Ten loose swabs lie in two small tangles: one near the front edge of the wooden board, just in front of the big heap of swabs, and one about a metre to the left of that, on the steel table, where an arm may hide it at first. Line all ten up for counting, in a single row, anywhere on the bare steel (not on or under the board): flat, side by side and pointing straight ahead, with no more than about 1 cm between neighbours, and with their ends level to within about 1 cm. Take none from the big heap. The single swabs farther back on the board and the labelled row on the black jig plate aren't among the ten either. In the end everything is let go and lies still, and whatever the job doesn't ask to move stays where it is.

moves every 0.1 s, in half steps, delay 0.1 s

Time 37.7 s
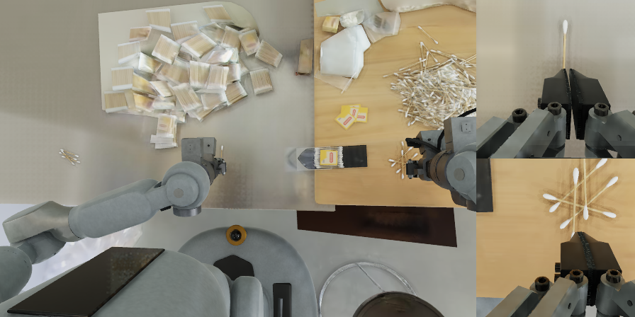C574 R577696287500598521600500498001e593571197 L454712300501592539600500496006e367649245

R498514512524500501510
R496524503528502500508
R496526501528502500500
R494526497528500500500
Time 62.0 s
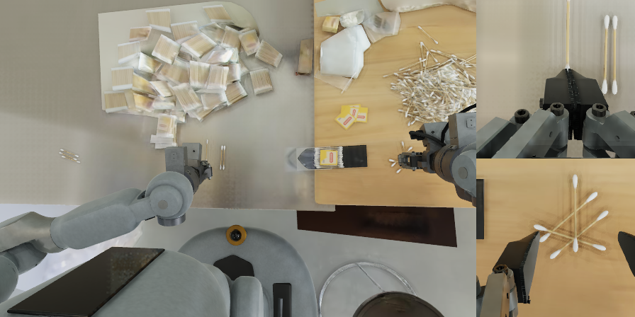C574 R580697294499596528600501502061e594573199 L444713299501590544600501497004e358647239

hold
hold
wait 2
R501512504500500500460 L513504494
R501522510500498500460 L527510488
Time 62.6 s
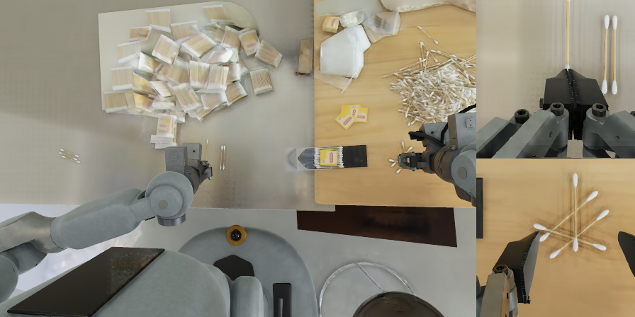C574 R580698294499596528600501502056e594573200 L444713299501590544600501497004e359647239

R501528506500498500461 L530518484
R502526502500500500479 L520522485
R501520496500500500491 L511520488
R502514498 L509518491
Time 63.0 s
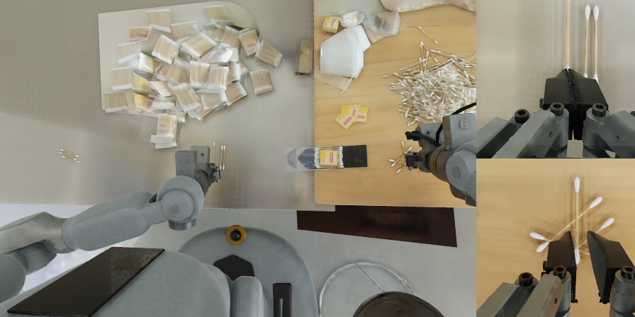C574 R580703296499596529600501503013e594573205 L449716298501590544600501497004e363650239

R500514500 L505516493
R500512500 L505516493e508510481
R500510498 L503512496e507510479
R502510498 L505514493
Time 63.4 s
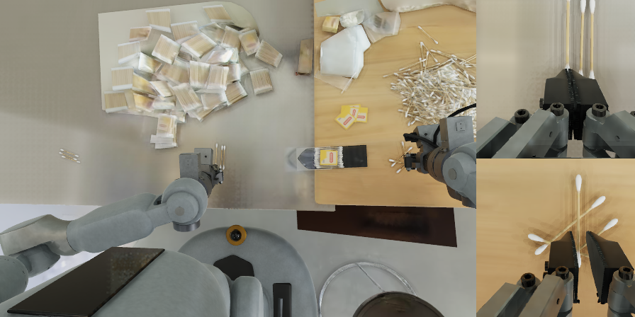C574 R580705296499596529600501503012e594572207 L451718297501590544600501497004e364651238

R500510500 L504514497
R500510500 L504516497
R500506500 L501510496
L499506494
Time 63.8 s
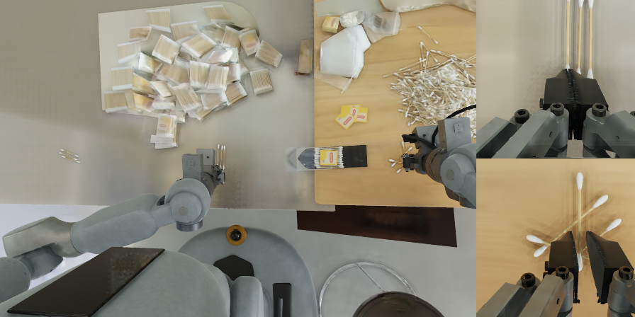C574 R579707296498596529600501503012e594572209 L451720297501590544600501497004e365652237

L499502496
L501502496
L501502496
L499502496
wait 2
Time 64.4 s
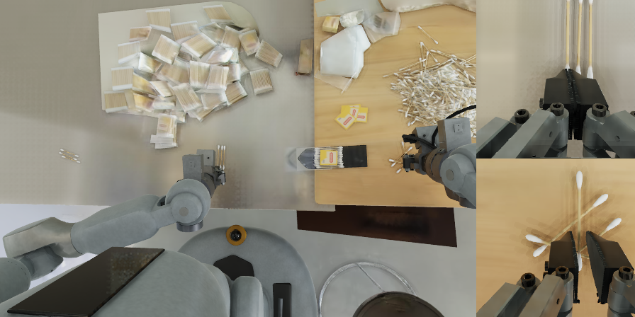C574 R580707296498596529600501503012e594572209 L451721296501590544600501497004e365652237

hold
hold
R500500500500500500493 L500500500500500498505
R500500500500500500493 L500500500500500498505
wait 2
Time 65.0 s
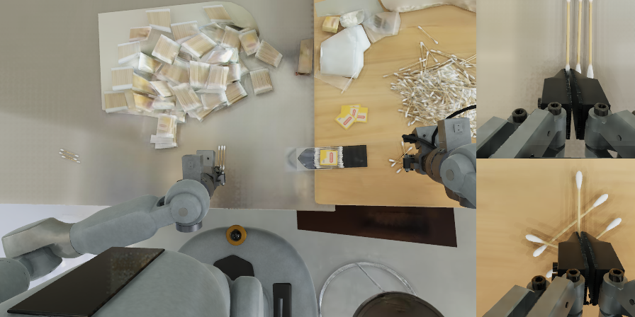C574 R580707296498596529600501503004e594572209 L451721296501590544600500497006e365652236

hold
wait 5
R500484500 L500484500
R500468500 L500468500
R501452506 L500454502
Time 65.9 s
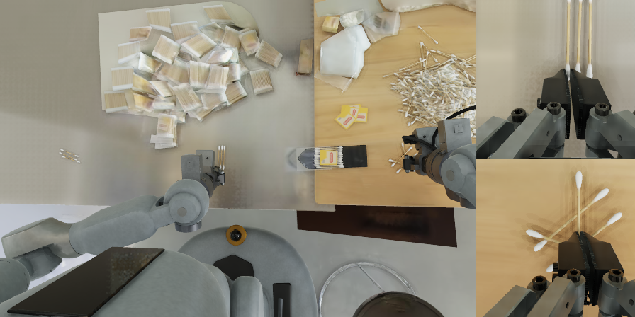C574 R580706294498596528600501503003e594572208 L451719296501590543600500497006e365652236

R498442514 L501448504
R498460514 L503466506
R498480512 L503486506e506504497
R499492508
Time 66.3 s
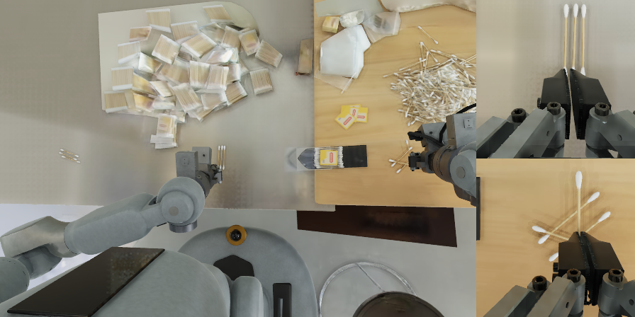C574 R580699294498596528600501503003e594573201 L451712296502590543600500497006e365651237

R501492508
R501492508
R501492508
R501496506
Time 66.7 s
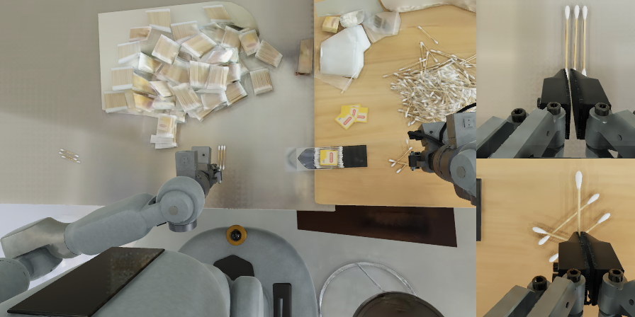C574 R580699295498596528600501503003e594573201 L451712296502590543600500497006e365652236

hold
hold
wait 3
R474498501 L474490499500500502540
R450496501 L447478499500500500540
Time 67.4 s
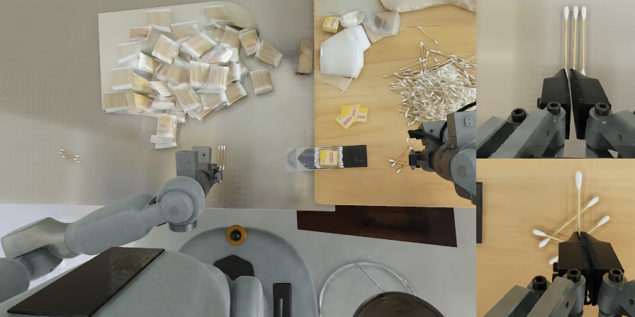C574 R579698295499596529600500503003e594573201 L451712296502590544600500497011e364651236

R430494501 L432474501500500500540
R430496503502500500500 L436476501500500500527
R430498503504500499500 L437480500500500500515
R427500498 L434482501500500498507
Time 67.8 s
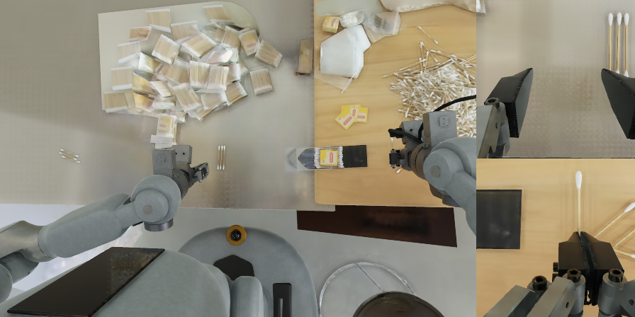C574 R568697297500595531600499502003e594573204 L438708297501590544600501497057e353645234

R428502493502500502500 L432484501
R430504491 L432486501
R432508487500500502500 L434488501
R430508489 L432488503
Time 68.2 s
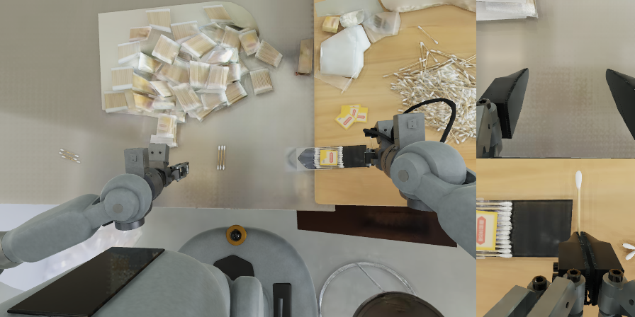C574 R555696298500594534600500501003e594572210 L424705297502590543600500497061e340636230

R432510487500500502500 L430490503500496500500
R432508489 L430490503500494500500e452442488
R432510487500500500500 L432492503498484500500e464454489
R430508491502500500500 L430492505498476502500
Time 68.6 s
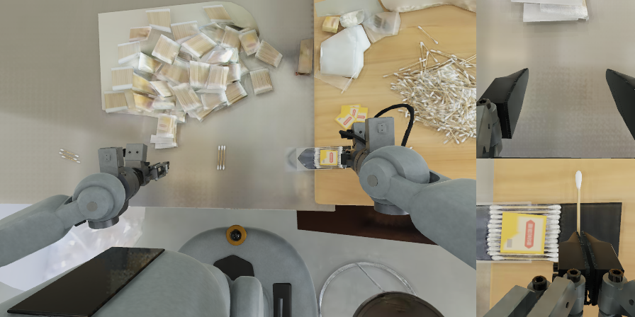C574 R543696299500593536600500500003e594572219 L410704298500590543600500501061e330625226

R430510487 L432492507500472500500
R434512487500500500500 L428496506498472500500
R434512489 L428496508498472500500
R432512487500500502500 L426496508498472500500
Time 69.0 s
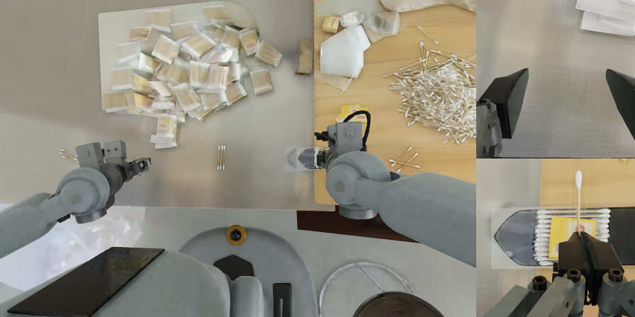C574 R530696299501592538600500499003e591572232 L396702299492591541598500519061e326619224

R432510491 L424498506498472500500
R434512489500500500500 L424498508500472500500
R432512491502500500500e461510586 L426500508500472500500
R432514489502500502500e455510589 L426502508498472500500
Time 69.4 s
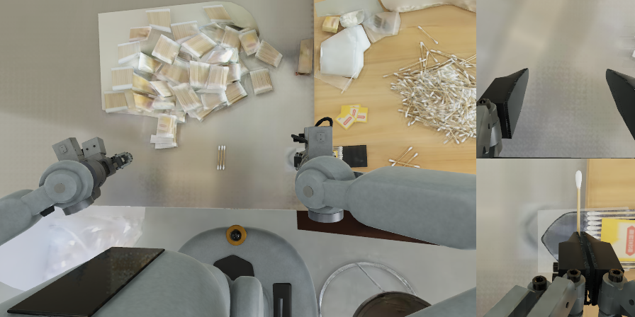C574 R517697300501591541600500498003e586575246 L382702300485591538592500538061e322613222

R436514488 L425502510498472500500
R439510494502502500500 L423502510498472500500
R436516490 L425502510498472500500
R436518488500500500500e436518577 L425502510500472500500
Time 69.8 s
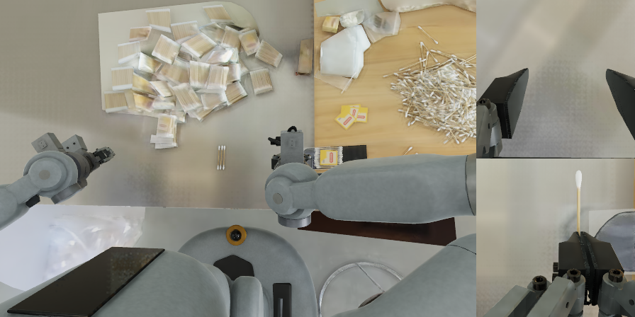C574 R505699300501590543600500497003e577577262 L367702302478592533583500555061e320608220

R437518494e428512578 L425502510500472500500
R441516496 L425504510498472500500
R442514502 L425504512498470500500
R439520494e427520556 L423504512500470500500
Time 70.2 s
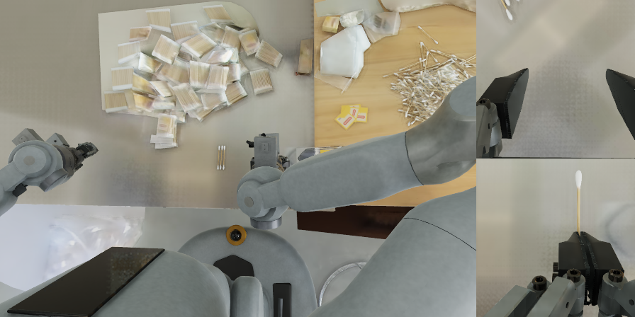C574 R492701300501590544600500497003e564581275 L354703304473593527571500570061e318604219

R438524492e421516555 L421504515500472500500
R441522496 L423506514500472500500
R442522502 L423508514500470500500
R441526494 L426508518500470500500
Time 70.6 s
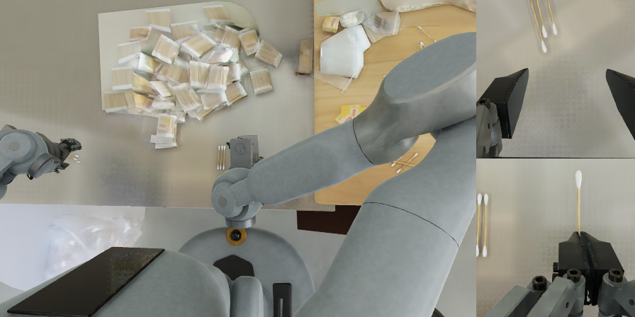C574 R480704300501590544600500497003e551584285 L339704306469593520556500583061e318603219

R465520493e447510525 L453504512500482500500
R471518492e449504523 L461506509500484500500
R471518498 L461510509500484500500
R466516503 L455510512500482500500
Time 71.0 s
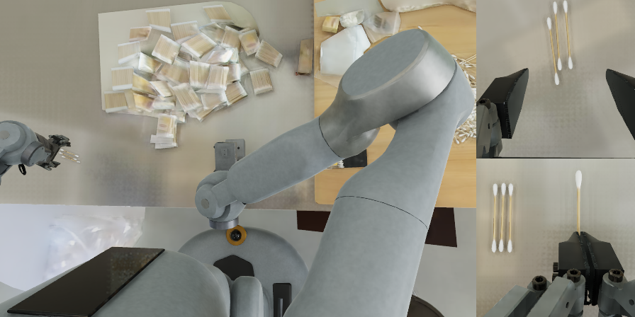C574 R472708300501590543600500497003e541587289 L330706308467593516544501590061e318605220

R479516495 L471506506500488500500
R485516490 L478508505
R485516490e471510508 L485512506e499496508
R483516490e469510508 L486514504e499496508
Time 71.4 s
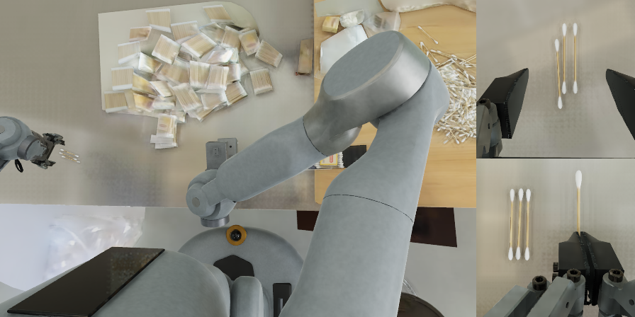C574 R467709301501590544600500497003e536589291 L325708309466593514539501592061e319606221

R487514492 L488512502
R489512495 L486510504
R489514491 L488510504
R488514489 L490510503
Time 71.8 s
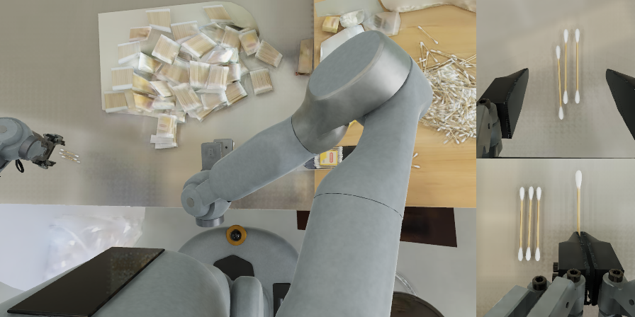C574 R465711301501590544600500497003e533590292 L322711309466593513538501592061e319606222

R488514489 L490510503
R492510489 L494506501
R496508488
R500506488
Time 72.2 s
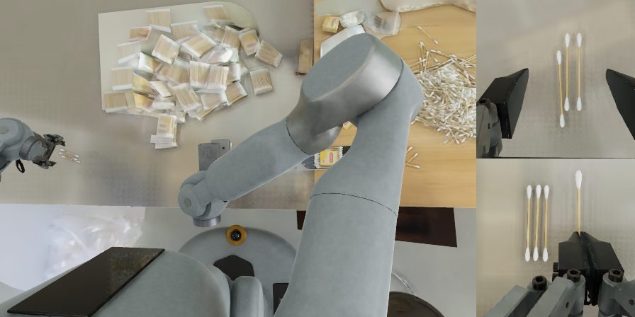C574 R463712301501590544600500497003e531591292 L321712310466593513538501592061e319607222

R500506488
R500508488
R501508490
R499504492
R499502496
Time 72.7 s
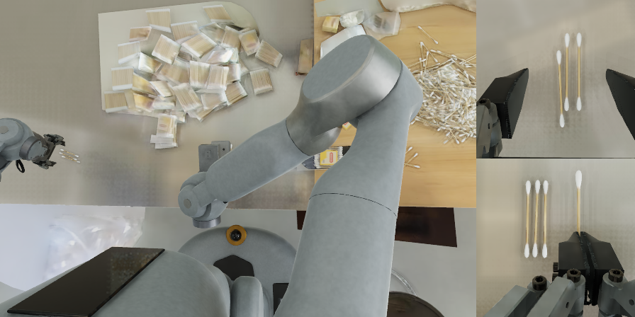C574 R463712300501590544600500497003e531591292 L321712310466593513538501592061e319607222

hold
hold
hold
hold
R489508506 L485506508500498500460
